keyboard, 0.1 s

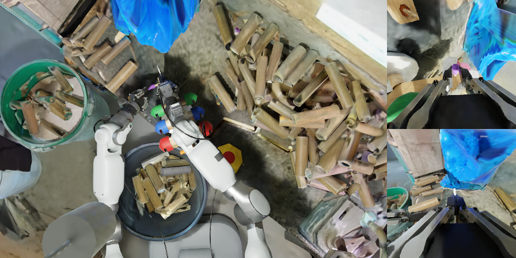R -137 1074 317, -34 37 86, 93 0 37, 4. L -185 1129 270, 43 53 73, -26 -70 66, 15. Camera 1321, 0 100 8, 100 0 0

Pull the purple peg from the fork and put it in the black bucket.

R> x4 L> a2 s1 x15
